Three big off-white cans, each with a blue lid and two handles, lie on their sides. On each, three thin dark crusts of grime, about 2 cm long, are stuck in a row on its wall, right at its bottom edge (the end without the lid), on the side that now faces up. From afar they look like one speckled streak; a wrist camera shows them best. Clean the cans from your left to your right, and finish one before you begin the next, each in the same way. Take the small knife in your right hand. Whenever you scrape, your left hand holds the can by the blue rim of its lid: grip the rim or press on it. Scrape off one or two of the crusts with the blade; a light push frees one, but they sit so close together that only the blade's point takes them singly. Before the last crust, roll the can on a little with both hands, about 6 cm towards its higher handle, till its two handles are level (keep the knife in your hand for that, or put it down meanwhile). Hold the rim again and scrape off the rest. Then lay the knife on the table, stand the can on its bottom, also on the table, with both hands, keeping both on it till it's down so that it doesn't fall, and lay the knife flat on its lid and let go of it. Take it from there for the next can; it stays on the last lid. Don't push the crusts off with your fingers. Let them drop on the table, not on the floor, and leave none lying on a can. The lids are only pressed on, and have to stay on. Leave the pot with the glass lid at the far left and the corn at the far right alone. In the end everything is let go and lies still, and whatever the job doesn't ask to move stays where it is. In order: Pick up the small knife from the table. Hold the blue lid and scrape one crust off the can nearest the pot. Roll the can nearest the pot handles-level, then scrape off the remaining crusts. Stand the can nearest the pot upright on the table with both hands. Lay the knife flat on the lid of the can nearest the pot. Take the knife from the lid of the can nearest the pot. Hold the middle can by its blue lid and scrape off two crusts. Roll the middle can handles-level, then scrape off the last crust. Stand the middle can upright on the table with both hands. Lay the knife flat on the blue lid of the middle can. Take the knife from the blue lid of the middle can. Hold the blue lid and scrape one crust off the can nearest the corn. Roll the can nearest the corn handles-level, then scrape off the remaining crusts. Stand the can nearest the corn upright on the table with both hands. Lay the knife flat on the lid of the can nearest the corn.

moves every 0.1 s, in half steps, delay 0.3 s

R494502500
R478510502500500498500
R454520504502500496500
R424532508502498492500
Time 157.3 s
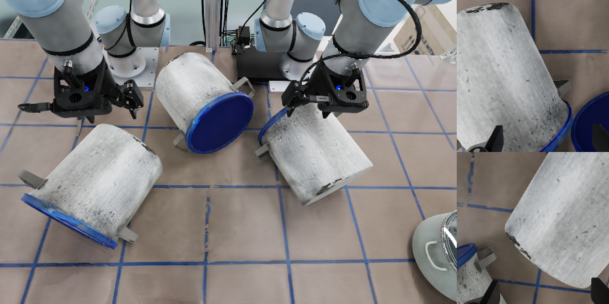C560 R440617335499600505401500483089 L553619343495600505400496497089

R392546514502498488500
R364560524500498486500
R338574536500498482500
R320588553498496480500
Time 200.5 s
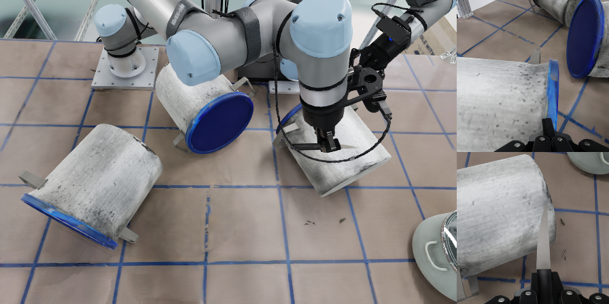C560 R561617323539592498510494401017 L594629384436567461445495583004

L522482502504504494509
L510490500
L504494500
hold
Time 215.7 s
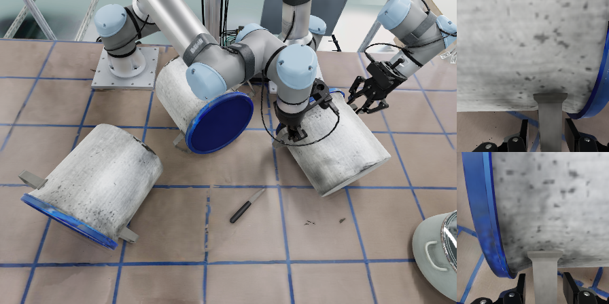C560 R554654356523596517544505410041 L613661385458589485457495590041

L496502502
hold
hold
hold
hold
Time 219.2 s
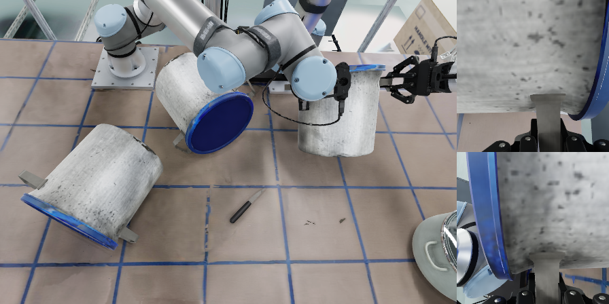C560 R562631384527569567508567427022 L627633393455568558493433574022

R520494544530518498490 L522490506530518500490
R520494544530518498490 L520492506530518498490
R520494544530518498490 L520492506530518498490
R520496544530518498490 L520494504532518498490
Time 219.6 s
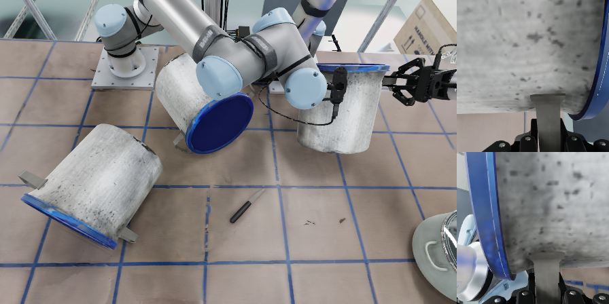C560 R564631389532561573503576435022 L630632394460560569498424565022

R520496542530518496490 L520496504530518498490
R522498542530520496490 L520498504532518498490
R522500542530520496490 L520500504530518496490
R522500542530520496490 L520500502530518496490
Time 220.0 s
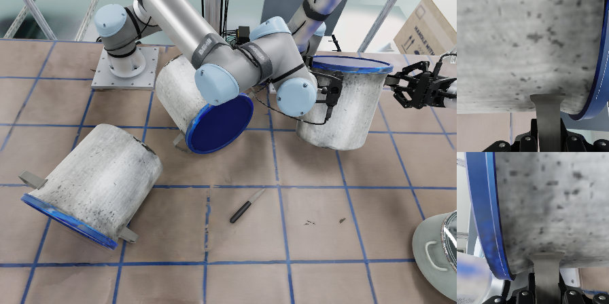C560 R567631395538551577499584445022 L632631394465551578502417555022

R522504534528518496490 L518504496528518496490
R520506526528516496490 L516506490528518496490
R512506506520512496490 L510508478522514496490
R506508488514508496490 L504510468514510498490
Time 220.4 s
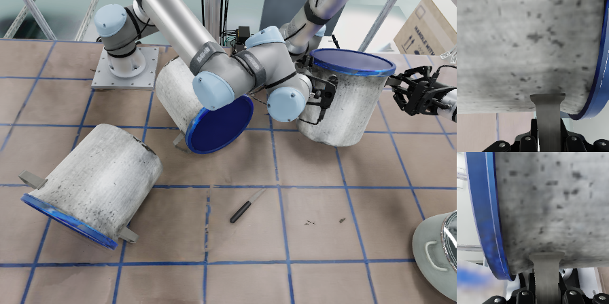C560 R569632400545540580496590456022 L635631395472541587504410544022

R502508482508506498490 L502508470508506498490
R498508470 L498508466
R496508464 L496508462
R496506466 L496508466
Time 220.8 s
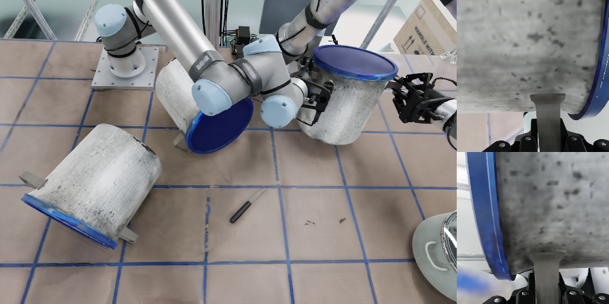C560 R571633402550532580495594465022 L636632393478533592505407535022

R494508462 L496510464
R494510460 L494510462
R494508466 L496510466
R494510462 L494510464
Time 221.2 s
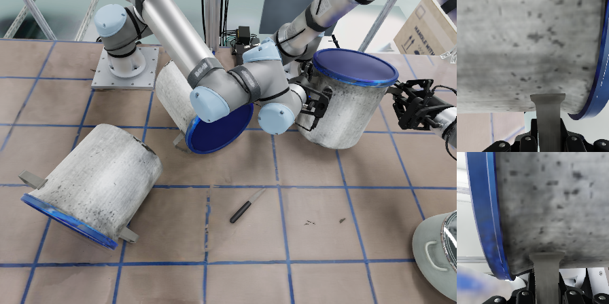C560 R571634398551531580495594466022 L636633388479532592506406534022

R494510460 L494512462
R494510466 L496510466
R494512464 L494512464
R494514464 L494514464
